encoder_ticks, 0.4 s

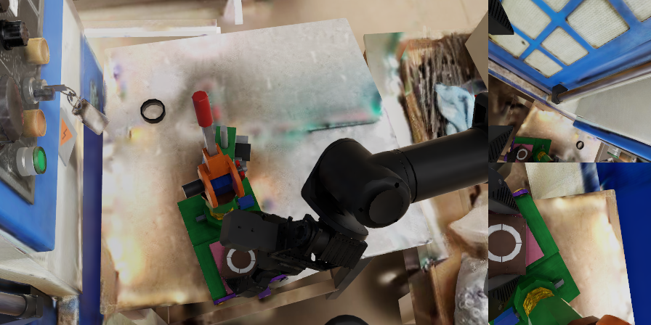R joints -21 -58 44 -136 -93 55 -47, 336 -114 39, 40 30 -87, 60 -80 0, 79. L joints 136 39 -172 -118 -164 69 48, 265 234 528, 54 -9 -84, -16 -99 0, 108. Camera 169 35 1039, 26 -26 -93, -71 -71 0
1805,1383,2549,505,990,2674,1516,79,3597,2488,94,701,183,2833,2594,108

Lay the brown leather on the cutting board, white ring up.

1805,1385,2549,506,990,2672,1516,93,3597,2488,94,701,183,2833,2594,108
